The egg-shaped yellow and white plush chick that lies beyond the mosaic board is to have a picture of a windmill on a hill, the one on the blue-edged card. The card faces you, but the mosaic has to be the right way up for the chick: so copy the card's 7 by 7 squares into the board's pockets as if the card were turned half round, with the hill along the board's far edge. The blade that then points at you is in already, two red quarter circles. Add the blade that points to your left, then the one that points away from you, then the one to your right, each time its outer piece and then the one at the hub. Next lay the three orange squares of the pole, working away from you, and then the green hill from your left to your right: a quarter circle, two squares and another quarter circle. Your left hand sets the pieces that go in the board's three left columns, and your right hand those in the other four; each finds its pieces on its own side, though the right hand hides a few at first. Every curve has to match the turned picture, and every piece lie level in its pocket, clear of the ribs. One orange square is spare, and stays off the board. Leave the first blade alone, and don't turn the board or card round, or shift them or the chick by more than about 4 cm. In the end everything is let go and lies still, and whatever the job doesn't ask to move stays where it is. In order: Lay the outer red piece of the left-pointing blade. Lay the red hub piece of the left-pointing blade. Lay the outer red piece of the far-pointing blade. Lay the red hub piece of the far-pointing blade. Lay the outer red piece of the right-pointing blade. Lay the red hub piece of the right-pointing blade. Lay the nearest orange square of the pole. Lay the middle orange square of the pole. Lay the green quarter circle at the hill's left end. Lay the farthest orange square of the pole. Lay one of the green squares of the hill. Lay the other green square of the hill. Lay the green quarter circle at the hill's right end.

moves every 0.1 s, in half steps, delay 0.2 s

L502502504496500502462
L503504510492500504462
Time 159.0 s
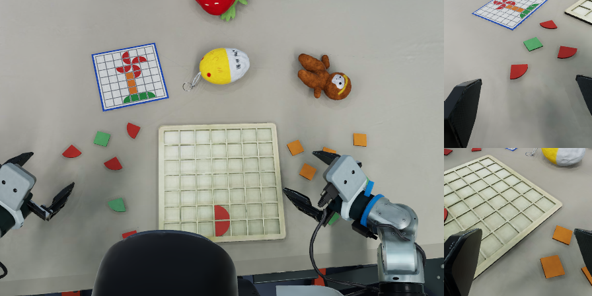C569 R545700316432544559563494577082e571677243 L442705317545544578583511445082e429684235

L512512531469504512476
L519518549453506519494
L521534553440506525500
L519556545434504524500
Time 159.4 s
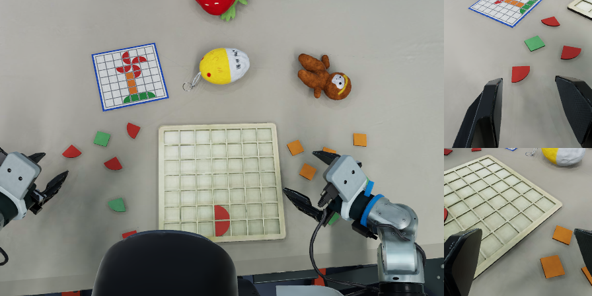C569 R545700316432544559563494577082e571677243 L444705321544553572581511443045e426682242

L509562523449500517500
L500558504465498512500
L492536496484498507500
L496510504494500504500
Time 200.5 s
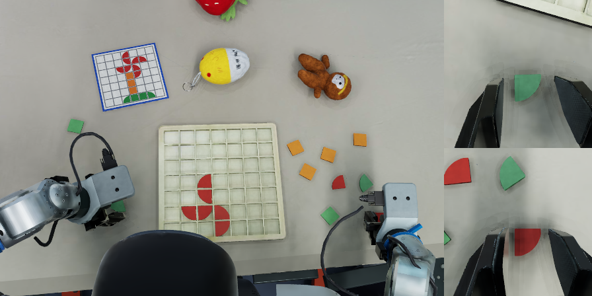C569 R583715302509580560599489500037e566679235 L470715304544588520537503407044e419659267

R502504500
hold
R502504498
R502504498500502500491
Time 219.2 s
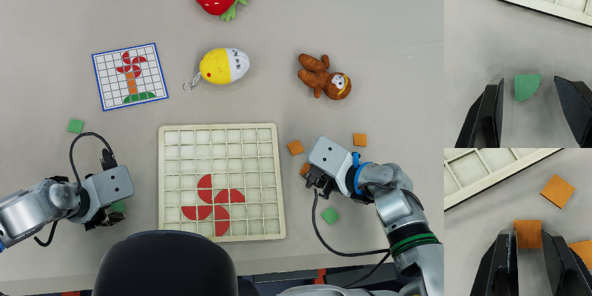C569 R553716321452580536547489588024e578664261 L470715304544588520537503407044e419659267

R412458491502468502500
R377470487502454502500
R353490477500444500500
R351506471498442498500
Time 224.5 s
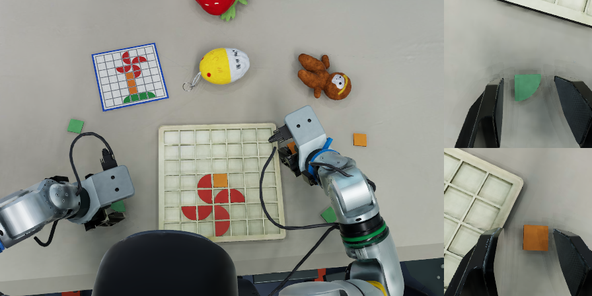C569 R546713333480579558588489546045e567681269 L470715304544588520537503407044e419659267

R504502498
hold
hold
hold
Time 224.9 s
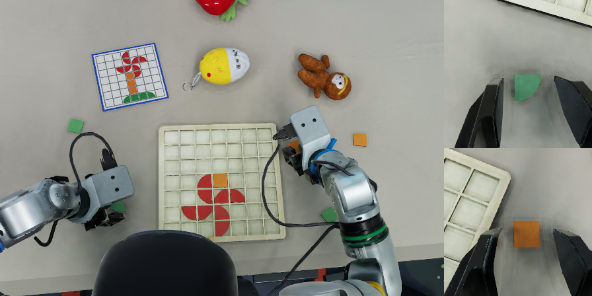C569 R548714333482580558590489542045e566681268 L470715304544588520537503407044e419659267

R500508498500500500491
R502516500500500500491
R502516500500500500495
R500516500
R500510500
R500506500
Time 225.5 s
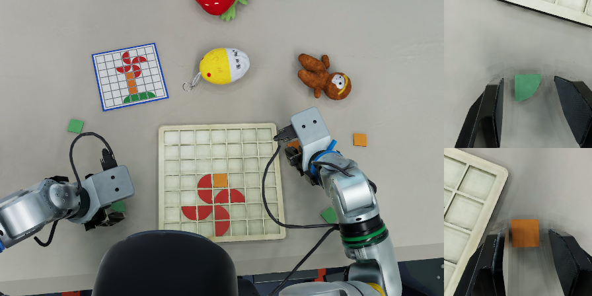C569 R548715333483579558590489541037e566682268 L470715304544588520537503407044e419659267

R500504498
hold
R500504498500498498491
R500504498500498498491
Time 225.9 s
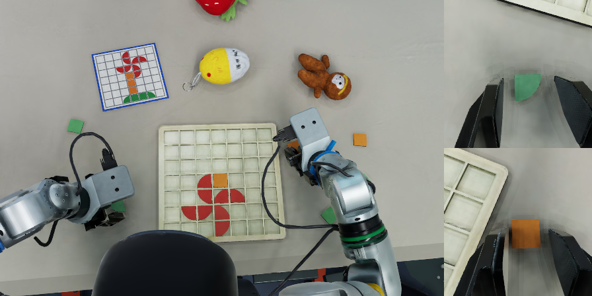C569 R548716333483579558590490541037e566682268 L470715304544588520537503407044e419659267

R500504498500500498487
R500504498498500500490
R500504496498500500495
R498504496
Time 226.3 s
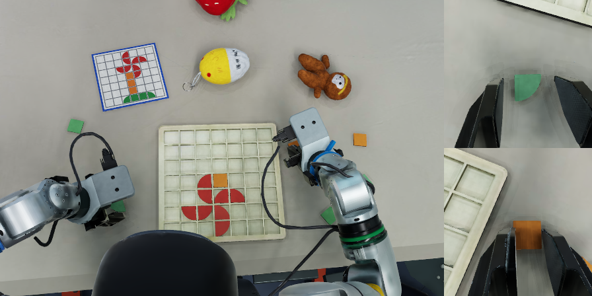C569 R548716334483579559590488541024e566682267 L470715304544588520537503407044e419659267

R498492496
R498480496
R484464495498486500506
R472448498502474502500e527462516
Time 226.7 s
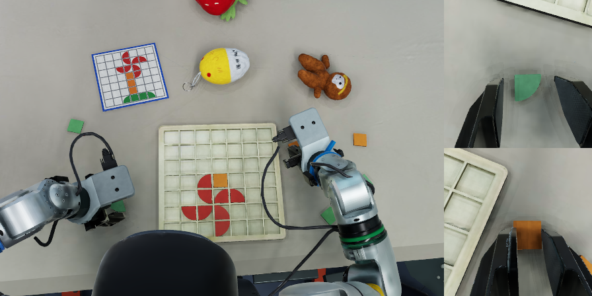C569 R549716333484580558590488542024e567681268 L470715304544588520537503407044e419659267

R442454493504448502500e537446514
R411474481502426504500
R391486476502408506500
R385492473502402504500
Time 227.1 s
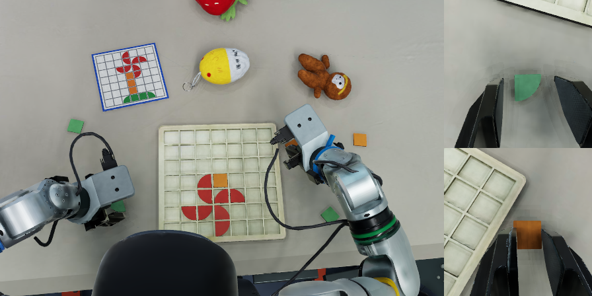C569 R544710331474581552580488559024e571675270 L470715304544588520537503407044e419659267

R391498476502402502500
R397502474502402500500
R417510477502418498500
R433516480502432498500
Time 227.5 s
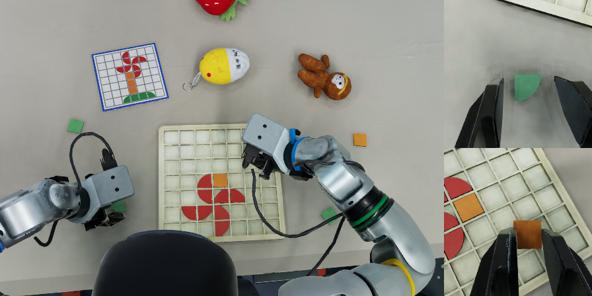C569 R523708326446580527533490594024e571669276 L470715304544588520537503407044e419659267

R462518492502460500500
R482516501504478500500
R494510508506492502500
R493504510506496502500
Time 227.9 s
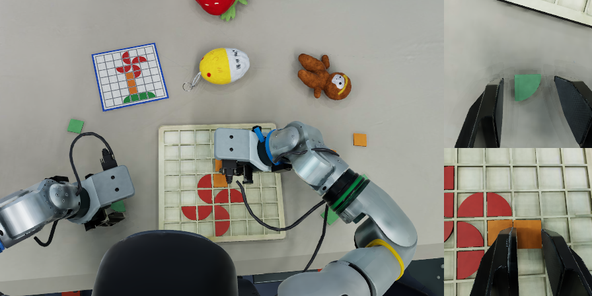C569 R513712322440580505497492600024e567669283 L470715304544588520537503407044e419659267

R495498512
R495494510
R495490510
R495490510
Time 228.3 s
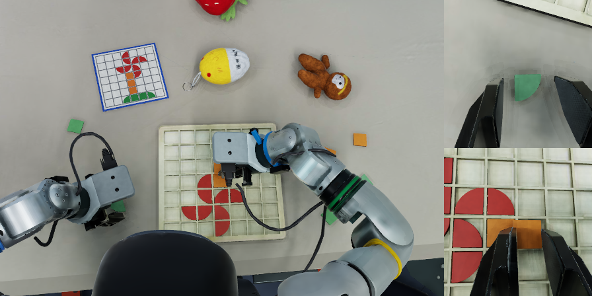C569 R512714322440580504494491599024e566670283 L470715304544588520537503407044e419659267

R495490510
R495490510
R495490510
R497492510
R498494506
R500496504
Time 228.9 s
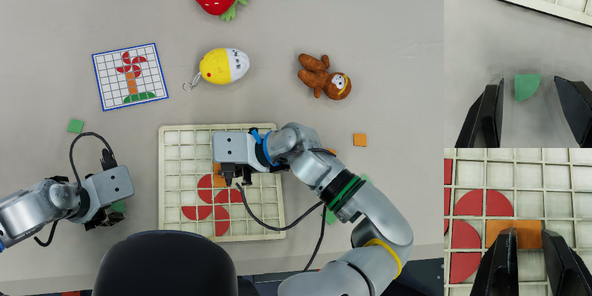C569 R512714322440580504494490599024e566670283 L470715304544588520537503407044e419659267

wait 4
R500504500
R500506502
R500506500
R500506498
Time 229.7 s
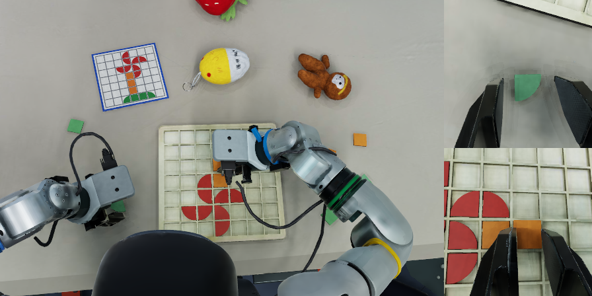C569 R512713323439579505494489599024e566670284 L470715304544588520537503407044e419659267

R500506498
R500506498
R502506498
R500506496
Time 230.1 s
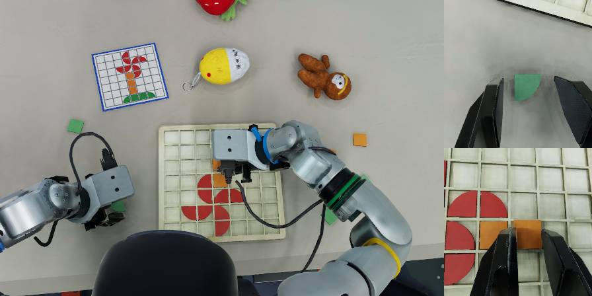C569 R512713323439579505494489599024e566670284 L470715304544588520537503407044e419659267

R500504496
R500504498
R500502498
hold
hold
hold
R502502498
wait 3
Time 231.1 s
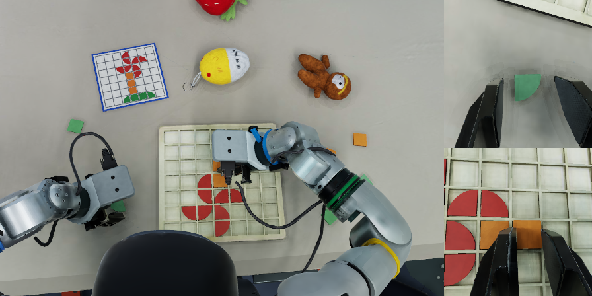C569 R512714323440580505494490599024e566670284 L470715304544588520537503407044e419659267

hold
hold
hold
hold
hold
R500500502
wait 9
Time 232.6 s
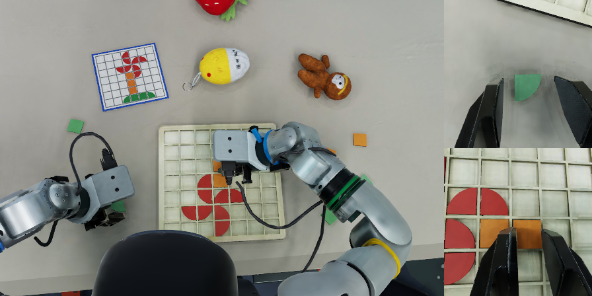C569 R512714323440580505494489599023e566670284 L470715304544588520537503407044e419659267

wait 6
R500498500500502500514
R500498500500502500508
hold
hold
hold
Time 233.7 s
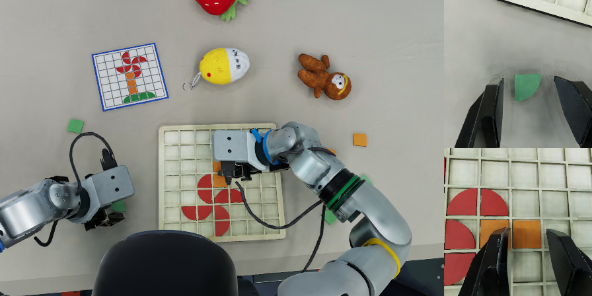C569 R512714323440580505494490599032e566670284 L470715304544588520537503407044e419659267

hold
R502492500
R504482500
R522472501500504498500
R536464504498508498500
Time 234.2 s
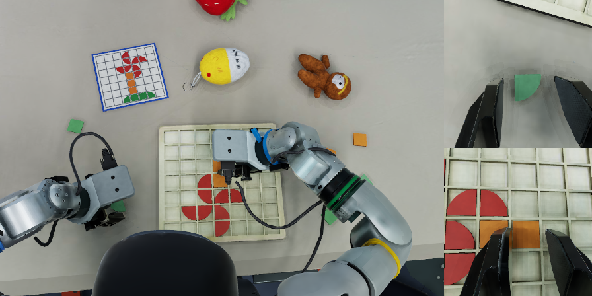C569 R512714323440580506495489599032e566670283 L470715304544588520537503407044e419659267

R572472508498518496514
R600482510498524496514
R621492513498528496508
R625496517498528496500
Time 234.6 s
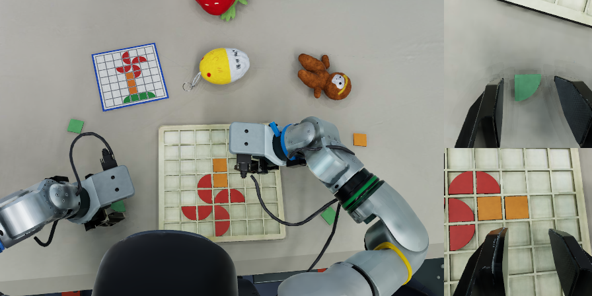C569 R522709325444582511502488599041e570666281 L470715304544588520537503407044e419659267

R631504520498530496500
R635512520498532494500
R625520517498530494500
R613522515498526494500
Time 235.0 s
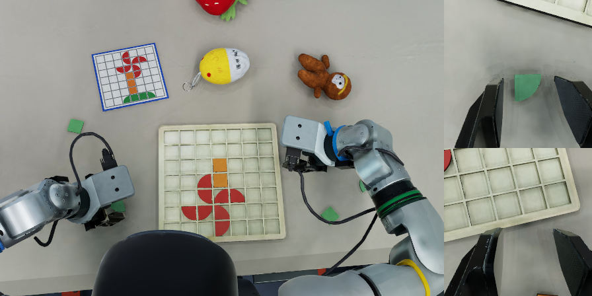C569 R545709328450584519519489598045e575661274 L470715304544588520537503407044e419659267

R582522507498518496500
R552520501498510496500
R524510499
R514506499
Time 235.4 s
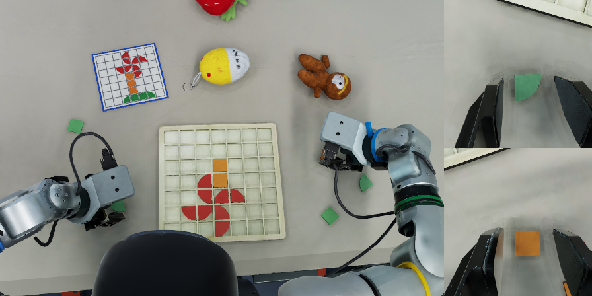C569 R561713330455586525532489594045e576662274 L470715304544588520537503407044e419659267

R506502498
R506502496
R506502496
R506502496
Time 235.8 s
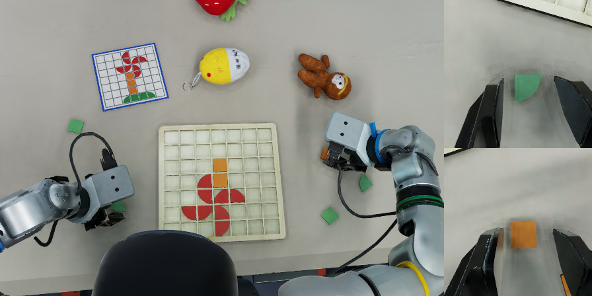C569 R563713331456586526533488594045e575662274 L470715304544588520537503407044e419659267

R506502496
R504502498
R504502498
R504502498
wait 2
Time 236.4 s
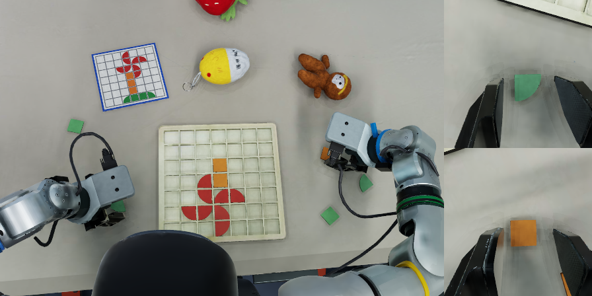C569 R563714330456586526533489594045e575662274 L470715304544588520537503407044e419659267

hold
R500508498500500500491 L500510500500500500491
R500516496500498500491 L500518500500500500491
R500518498500498500495 L500518502500500500495
R498516498 L500512504
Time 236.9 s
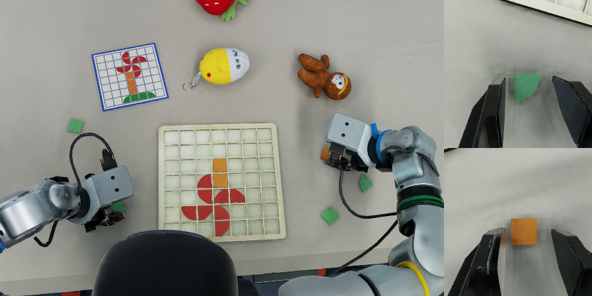C569 R564714330456586526533489594040e575662274 L470715303544588520537502407038e419659267

R498510498 L500506504
R498504500 L500504502
R496504500
R496504500
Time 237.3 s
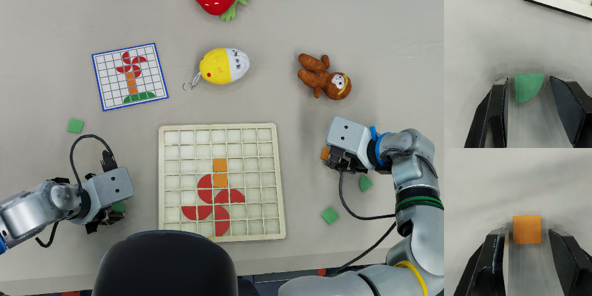C569 R564716330456586525532489594037e575663274 L469717304544588520537503407036e419660267

R496504500500500502491 L502502500500500500492
R498504500500500502491 L502502498500500500492
R498504500500502502487 L500502498500500500488
R498504500500502500490 L500502498500500500491
